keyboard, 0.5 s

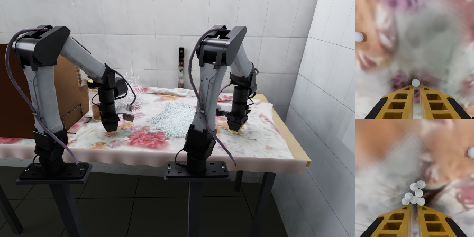R 244 473 774, 0 100 0, 63 0 78, 5. L -280 476 776, -1 100 -1, 39 0 -92, 5. Camera 488, 0 47 88, 100 0 0

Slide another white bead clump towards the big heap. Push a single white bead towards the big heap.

R> a51 w30 q11 x1 L> d37 f1 w13 e5 x1
